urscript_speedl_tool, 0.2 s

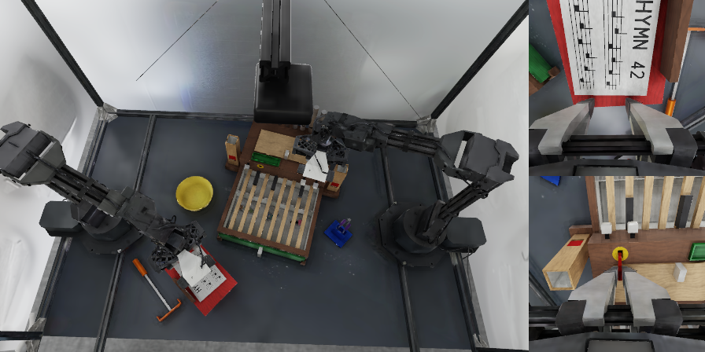R 170 832 444, -1 100 -2, -96 0 28, 5. L -206 890 192, 1 100 -1, -74 0 -67, 39. Camera 998, 2 90 43, 100 -2 0

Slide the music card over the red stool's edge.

speedl(in_tool([0.001, 0.001, 0.003, 0.01, 0.00, 0.01]), a=5) # right
rq_move(255) # right
speedl(in_tool([0.064, -0.002, -0.003, 0.00, 0.01, 0.04]), a=5) # left
rq_move(90) # left
